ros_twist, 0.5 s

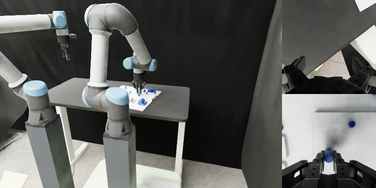R 472 -239 57, 0 0 -100, -19 -98 0, 15. L 330 253 326, 2 1 -100, -67 -74 -3, 85. Camera -807 -576 585, 90 22 -38, 24 -97 -1

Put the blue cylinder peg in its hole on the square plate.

right_twist: {linear: {x: 0.000, y: 0.001, z: 0.015}, angular: {x: 0.00, y: 0.00, z: 0.00}}
right_gripper: {position: 0.000}
left_twist: {linear: {x: 0.000, y: 0.000, z: 0.000}, angular: {x: 0.00, y: 0.00, z: 0.00}}
left_gripper: {position: 0.085}
